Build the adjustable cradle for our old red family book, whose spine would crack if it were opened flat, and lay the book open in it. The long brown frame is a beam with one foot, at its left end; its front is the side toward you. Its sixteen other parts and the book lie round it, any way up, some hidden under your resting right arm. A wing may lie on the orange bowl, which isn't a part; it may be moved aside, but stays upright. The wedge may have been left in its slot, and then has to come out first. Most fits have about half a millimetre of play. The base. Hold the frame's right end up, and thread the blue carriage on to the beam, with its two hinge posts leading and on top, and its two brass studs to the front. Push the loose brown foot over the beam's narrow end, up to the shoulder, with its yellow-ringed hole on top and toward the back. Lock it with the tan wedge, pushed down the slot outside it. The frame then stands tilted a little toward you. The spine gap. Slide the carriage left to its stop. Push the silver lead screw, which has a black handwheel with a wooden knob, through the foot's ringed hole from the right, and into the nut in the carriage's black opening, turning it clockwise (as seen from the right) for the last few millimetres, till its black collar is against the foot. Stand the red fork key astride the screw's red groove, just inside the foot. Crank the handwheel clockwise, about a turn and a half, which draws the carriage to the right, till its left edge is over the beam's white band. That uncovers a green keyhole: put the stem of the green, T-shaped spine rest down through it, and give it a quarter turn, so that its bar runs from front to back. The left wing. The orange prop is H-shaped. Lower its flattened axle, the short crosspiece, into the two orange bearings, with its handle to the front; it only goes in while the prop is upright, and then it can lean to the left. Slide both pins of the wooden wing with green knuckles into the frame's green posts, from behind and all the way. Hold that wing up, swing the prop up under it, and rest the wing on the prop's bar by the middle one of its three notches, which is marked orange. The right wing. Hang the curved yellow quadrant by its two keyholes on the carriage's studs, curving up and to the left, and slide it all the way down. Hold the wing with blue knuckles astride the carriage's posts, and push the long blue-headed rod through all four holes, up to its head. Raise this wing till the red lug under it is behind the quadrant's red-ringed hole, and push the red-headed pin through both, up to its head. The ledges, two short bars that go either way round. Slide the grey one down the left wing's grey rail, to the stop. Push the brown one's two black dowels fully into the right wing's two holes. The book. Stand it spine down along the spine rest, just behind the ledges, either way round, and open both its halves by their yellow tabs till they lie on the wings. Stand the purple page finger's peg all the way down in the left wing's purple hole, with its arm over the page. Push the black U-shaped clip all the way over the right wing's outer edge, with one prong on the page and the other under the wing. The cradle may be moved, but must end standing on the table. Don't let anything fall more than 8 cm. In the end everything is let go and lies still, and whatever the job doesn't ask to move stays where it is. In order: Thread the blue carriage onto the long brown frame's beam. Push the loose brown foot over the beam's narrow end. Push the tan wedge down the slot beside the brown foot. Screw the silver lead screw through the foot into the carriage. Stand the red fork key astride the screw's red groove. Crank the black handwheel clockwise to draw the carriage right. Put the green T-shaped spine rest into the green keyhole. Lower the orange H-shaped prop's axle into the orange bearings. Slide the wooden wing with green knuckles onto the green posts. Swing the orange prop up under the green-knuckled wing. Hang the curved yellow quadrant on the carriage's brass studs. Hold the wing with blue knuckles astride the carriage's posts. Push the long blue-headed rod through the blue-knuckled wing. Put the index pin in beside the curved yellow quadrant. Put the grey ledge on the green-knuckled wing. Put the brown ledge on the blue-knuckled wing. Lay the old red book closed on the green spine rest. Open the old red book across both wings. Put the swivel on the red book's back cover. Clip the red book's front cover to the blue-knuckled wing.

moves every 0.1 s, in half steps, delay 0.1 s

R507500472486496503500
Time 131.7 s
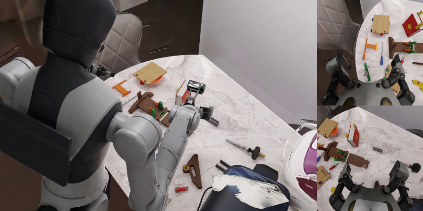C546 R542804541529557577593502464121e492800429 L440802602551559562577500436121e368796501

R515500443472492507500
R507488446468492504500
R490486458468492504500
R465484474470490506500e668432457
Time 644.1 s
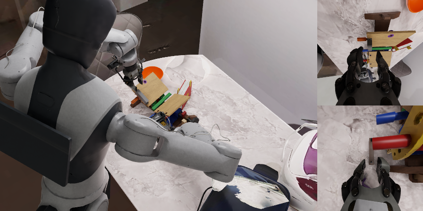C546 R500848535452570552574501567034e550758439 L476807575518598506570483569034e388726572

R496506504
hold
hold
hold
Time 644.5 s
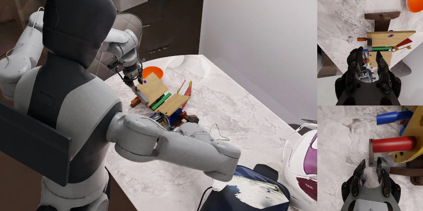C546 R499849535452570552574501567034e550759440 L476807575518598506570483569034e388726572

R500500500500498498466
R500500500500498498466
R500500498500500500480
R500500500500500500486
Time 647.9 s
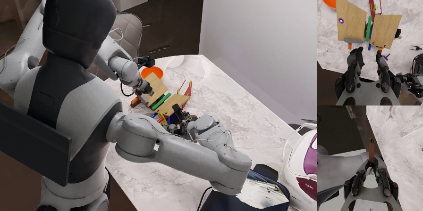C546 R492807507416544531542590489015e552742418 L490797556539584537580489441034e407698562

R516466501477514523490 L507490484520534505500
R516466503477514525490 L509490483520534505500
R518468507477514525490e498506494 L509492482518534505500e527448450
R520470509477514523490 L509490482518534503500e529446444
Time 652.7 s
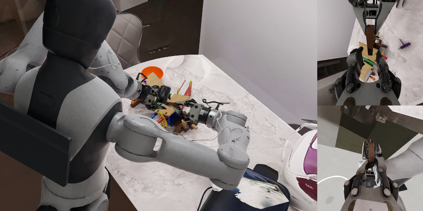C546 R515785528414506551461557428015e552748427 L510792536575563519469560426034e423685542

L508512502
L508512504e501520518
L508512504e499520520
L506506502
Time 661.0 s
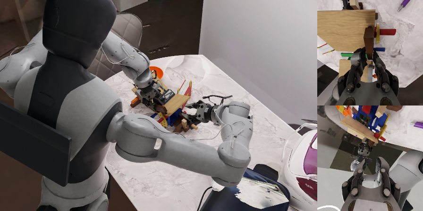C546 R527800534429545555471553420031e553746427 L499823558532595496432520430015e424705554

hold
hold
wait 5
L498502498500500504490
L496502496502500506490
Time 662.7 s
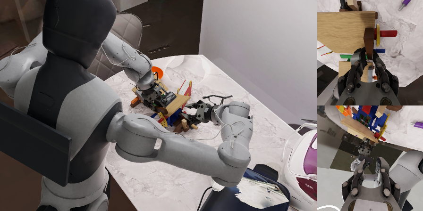C546 R527800534429545555471553420031e553746427 L499825557530595497431519430015e424708555

L498508494
L498506496
L498506496
L498506494
L498506494
L498506496
L498506496
L498506494
L498506494
L498506496
L498506496
L498506494
L498506494
L500504498500500500519
L500500500500500500519
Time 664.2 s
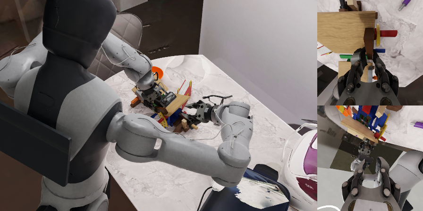C546 R527800534429545555471553420031e553746427 L499825557530595497432519430016e424709555

L500500500500500500515
hold
hold
hold
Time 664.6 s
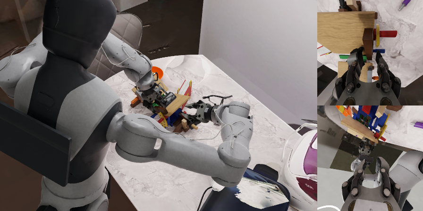C546 R527800534429545555471553420031e553746428 L499826557530595497432519430032e424708555

R509488526501496490523 L496484500
R517478553501490482523 L490470503
R520462573505488480513 L488462503
R511468550507492488500 L494476500
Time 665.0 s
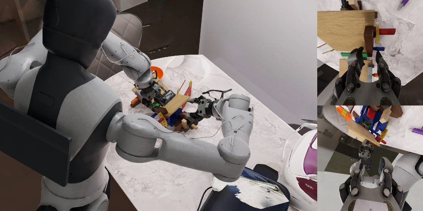C546 R529799539431551551480554418052e554746433 L498822558530595497432519430032e422706556

R508474544505492486500 L478472509
R513482551503490480500 L457462518
R511474563505488480500 L451454529
R509480558505486478500 L448458531e439468521
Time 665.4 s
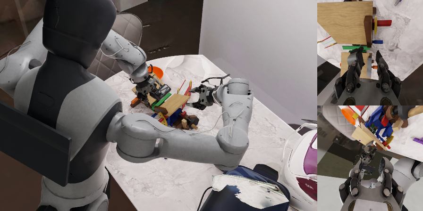C546 R532795549435559548492558419053e554745443 L492815560530595497432519430032e416699557

R507484554505486478500e497470562 L446460531e435472521
R505486554505486478500e495468562 L447458529
R507490550503488476500 L449458529
R503492548505488478500 L446460533
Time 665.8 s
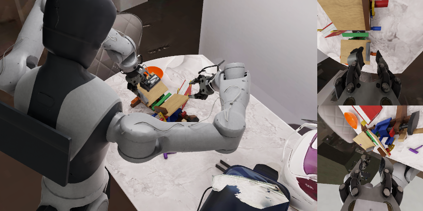C546 R534794559441568543509559420053e553741456 L482807567530595497431519430032e404693560

R500496544505486478500 L446460531
R503502548503484472500 L469476518
R501504554504482468500 L490492505e482502507
R497506556506480468500 L498500496e490508507
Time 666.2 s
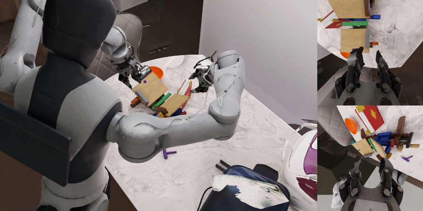C546 R535796568452578539529557423053e550738467 L474801572530595498432520430032e396688561

R495510554504480468500 L500502496
R495512552502480466500 L500502496
R495512552504480466500
R495514550504480466500
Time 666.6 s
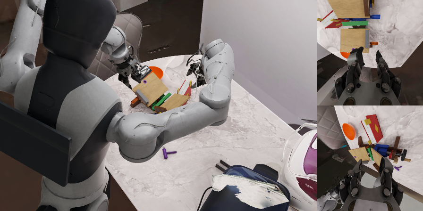C546 R536799579467587536552549430053e544734479 L473801572530595498432520430032e395689561

R497516548504480466500
R492520546504480466500
R490524543504482466500
R486532535504482466500
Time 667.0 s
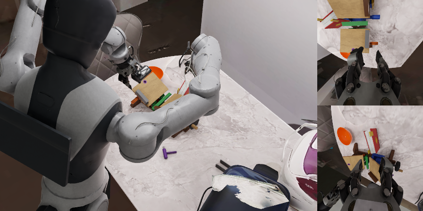C546 R536804588485592535572534440053e537733488 L473801572530595497432519430032e395689561

R484538531502480466500
R477552521502478468500
R473558515502480468500
R478540503499488482500
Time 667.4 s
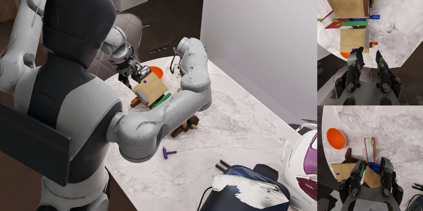C546 R534812594504593537586516451053e532734494 L473801572530595497432519430032e395689561

R478534499499490488500
R488534501503492486500
R482542497499492486500
R484534497499492490500
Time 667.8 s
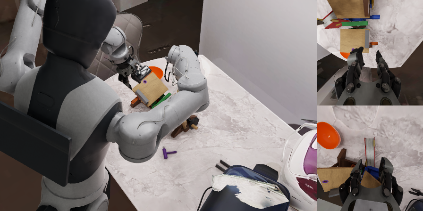C546 R531820594513591539590506457053e530737495 L473801571530595497432519430032e395689561

R488522499500494492500
R494518500
R494516504e492518502
R500516504e494518500
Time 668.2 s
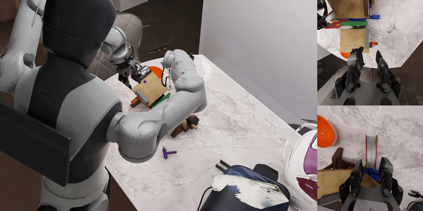C546 R530824594516591539591501459053e528739496 L473801571530595497432519430032e395689562

R496516502
R498512504
R498512506
R498508504
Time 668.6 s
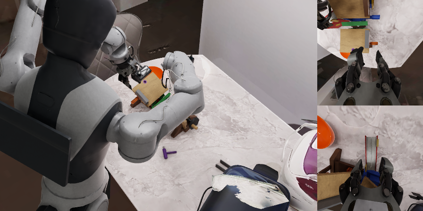C546 R530827595516591539591501459053e526742497 L473801571530595497432519430032e395689562

R498504502
hold
hold
hold
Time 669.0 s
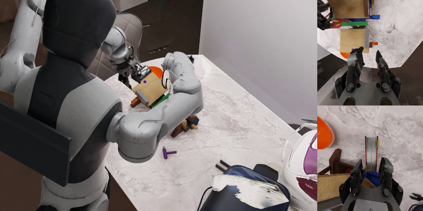C546 R530828595516591539591501459053e525743497 L473801571530595497432519430032e395689562

hold
R502508506502498498500
R507514512
R506514506
R504512504
R502514504
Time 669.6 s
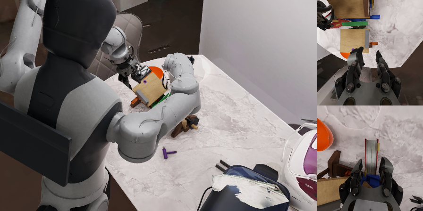C546 R531830597516590540592501460053e523744498 L473801571530595497432519430032e395689562

R502516504
R502512504
R500510504
R500512504
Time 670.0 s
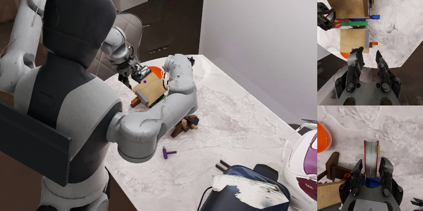C546 R532832598516590540592501460053e521746499 L473801571530595497432519430032e395689562

R500510500
R500504498
hold
hold
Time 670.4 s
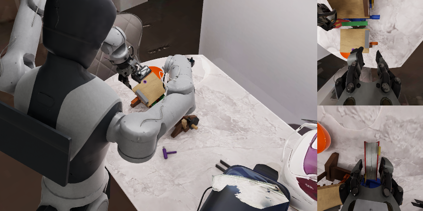C546 R531833599516590540592501460053e519747500 L473801571530595497432519430032e395689562

R500500498500500500460
R500500498500500500460
R502500500500500500460
R502500500500500500461
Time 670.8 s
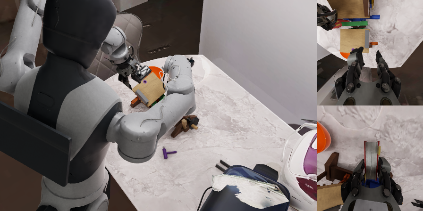C546 R531833599516590540592501460039e519747500 L473801571530595497432519430032e394689562

R502500500500500500461
R502500500500500500461
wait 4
L475494515
L447488529
L450488535
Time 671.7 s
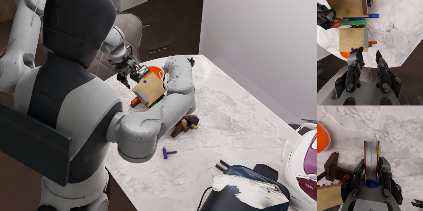C546 R531833599516590540592501460039e519747500 L470801573530595497431519430032e392689562

L450488533
L448488533
L452490533e444506507
L473494519e464508506
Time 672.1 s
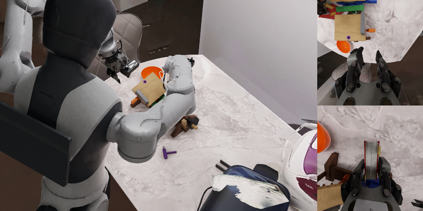C546 R532833599516590540592501460039e519747500 L460799579530595497431519430032e382688562

L481494513
L477494511
L477494517
L481494515
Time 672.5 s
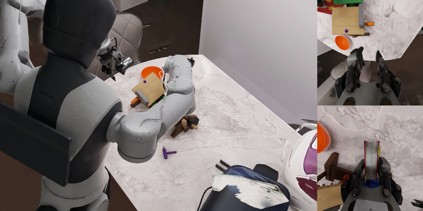C546 R532833599516590540592501460039e519747500 L455797582530595497431519430032e376688563

L483496513
L487496511
L486496509
L486496509
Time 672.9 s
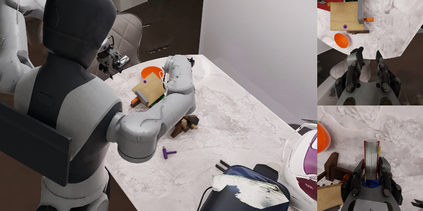C546 R532833599516590540592501460039e519747500 L452797584530595497431519430032e373688563

L486496509
L490498507
L494498504
hold
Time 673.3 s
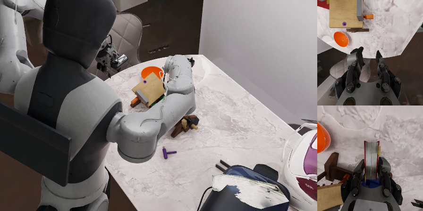C546 R532833599516590540592501460039e520747500 L450796585530595497432519430032e371688562

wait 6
R502474500
R502450502
R506426508
R506418508
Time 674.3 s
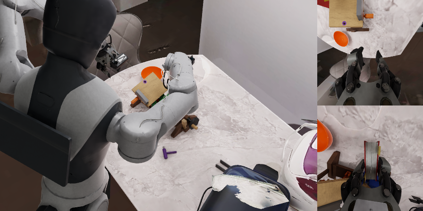C546 R532828598516591539592501460039e522744499 L450796585530595497432519430032e371688562

R504416508
R502446506
R498446502506498500490
R494436492506494500490
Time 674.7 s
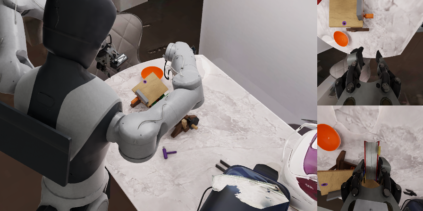C546 R532816598516590539592501461039e526736497 L450796585530595497432519430032e371688562

R496416494508492498490
R500444498506496498490e525484481
R496448494508494498490e531490472
R485442483512488499490
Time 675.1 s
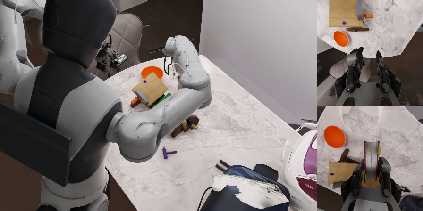C546 R531805596516589543594500465039e533731493 L450796585530595497432519430032e371688562

R485426479514484497490
R497444490510492497490
R495446490512492497490
R487436481516486497490
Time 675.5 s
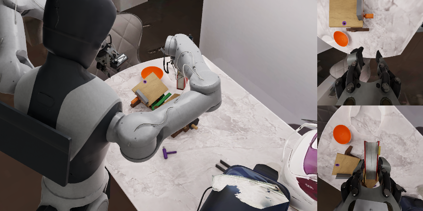C546 R529795593513586550596501473039e539727486 L450796585530595497432519430032e371688562

R483422479518482497490
R493448488512490497490
R489448487512490497490
R481438479516482499490
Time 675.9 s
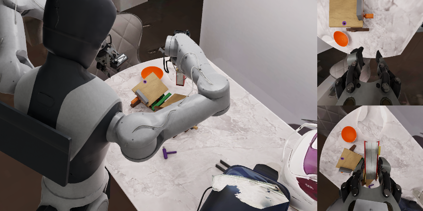C546 R526785588510581557598501482039e545723477 L450796585530595497432519430032e371688562

R479426477520480499490e529500444
R483428473522480499490e529506440
R470434468520476501490
R479450473516482501490
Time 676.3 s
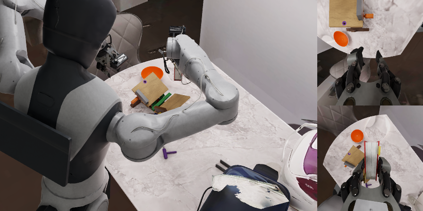C546 R521773583500574567600502498039e550723467 L450796585530595497432519430032e371688562

R475446473520480501490
R464446466522474501490
R477460475516482501490
R473470473514482503490
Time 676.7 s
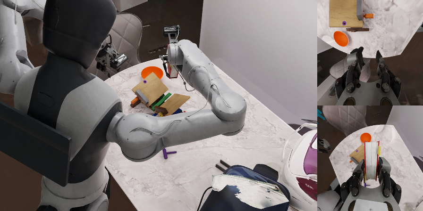C546 R514765576488566574599502514039e554724457 L450796585530595497432519430032e371688562

R456472462518474503490
R464480470512480503490e508522464
R466494470506484502490e505522476
R452502464504478502490
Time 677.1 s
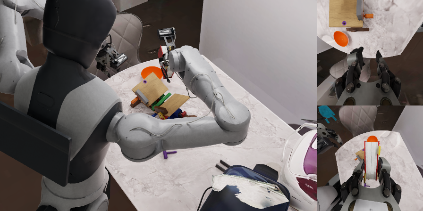C546 R507761570476559577596502529039e555726450 L450796585530595497432519430032e371688562

R444504459502476502490
R448508463498480498490
R444516461494480494490 Le508494498
R442522459490480493490 Le508494498
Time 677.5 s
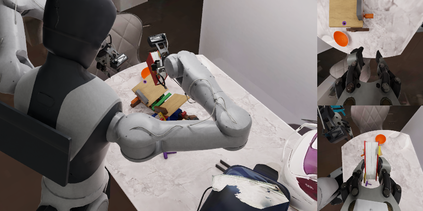C546 R497764562465561571590502543039e556728447 L449796585530595497432519430032e371688562

R444530465487484491490
R447540473487486489490e496510532
R449546475485486489490e494514538
R451552479486488493490
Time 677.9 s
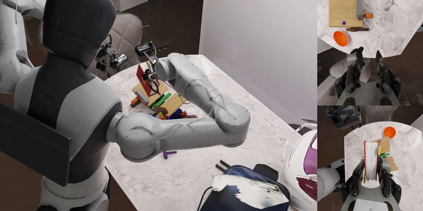C546 R487772555463571560585501552039e555728451 L449796585530595497432519430032e372687562

R457556486487490491490
R461564486485490491490
R476536493492494494490
R480538495494496496490
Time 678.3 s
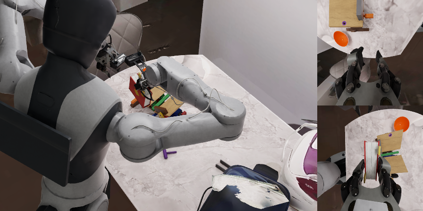C546 R480784551464578550582501558039e553730459 L449796585530595497432519430032e372687562

R478554497494496494490
R472570493490494493490
R480538497494496496490e489524525
R482540499494496496490e489528523
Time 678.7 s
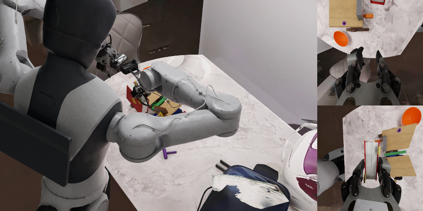C546 R477795550466583544580500560039e551733465 L449796585530595497432519430032e372687562

R480554503494496496490
R474570497492494494490
R482540497494496496490
R482540499496496498490
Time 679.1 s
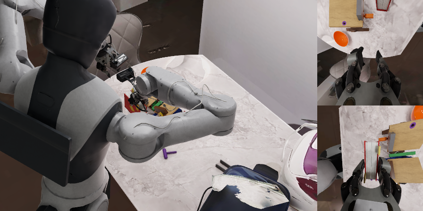C546 R474806549468586539578501563039e549738470 L449796585530595497432519430032e372687562

R482554505496496496490
R478570499492496496490
R482542501e485528517
R486536501498498498490e487528513
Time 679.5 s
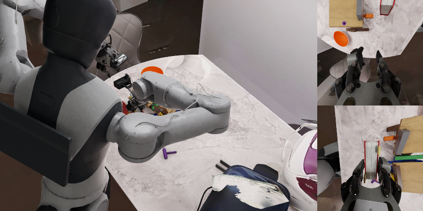C546 R471816549470589535577501564039e546741475 L449796585530595497432519430032e372687562

R486538503498498498490
R486538501496496498490
R488530503
R490524503
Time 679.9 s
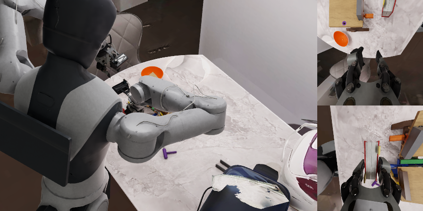C546 R469824549471590532576501566039e543746477 L449796585530595497432519430032e372687562

R492516500500498500490
R494512500
R494510504
R494512502
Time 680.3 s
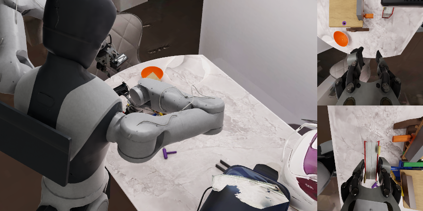C546 R469828549471591531575501566039e542747478 L449796585530595497432519430032e372687562

R494512502
R496512502
R496510502
R494504502
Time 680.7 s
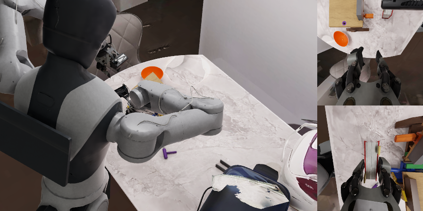C546 R469831549471591531575501566039e542748479 L449796585530595497432519430032e372687562

R494500502
R494498502
R496498502
R496498504
R496496504
R496496502
R496496502
R496496502
R494496502
R494496502
R496496502
R496496502
R494502504
R492508504502500500490
R492510502
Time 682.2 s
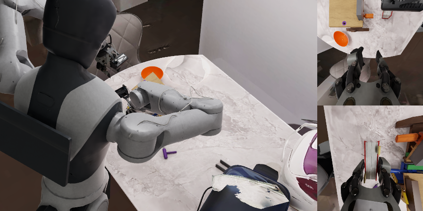C546 R469832550472591531575501566039e541749479 L449796585530595497432519430032e372687562

R494506502
R496502504
R496498504
R496496502
